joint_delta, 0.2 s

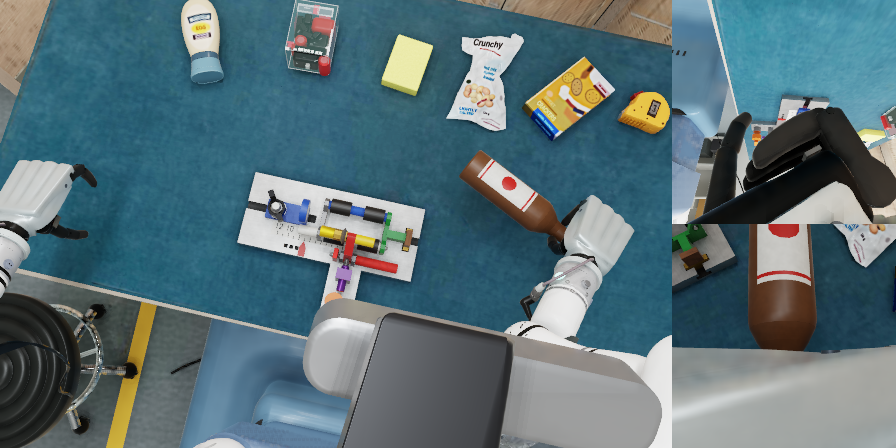R joints 68 -69 2 -110 14 78 -20, 446 -311 137, 24 44 -87, 87 -50 -1, 24, tips -31 81 134, -35 120 133, -30 80 72, -46 83 67, -64 89 60. L joints 12 -47 -49 -113 72 23 12, 322 417 190, 6 -57 -82, 99 11 0, 69, tips 36 60 138, 39 143 136, 32 81 71, 49 85 65, 65 90 57. Camera 194 1 1125, 19 4 -98, 20 -98 0

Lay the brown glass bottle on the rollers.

R522485500471473517492476i500500500 L500500500500500500500507t500500500i500500500r500500500
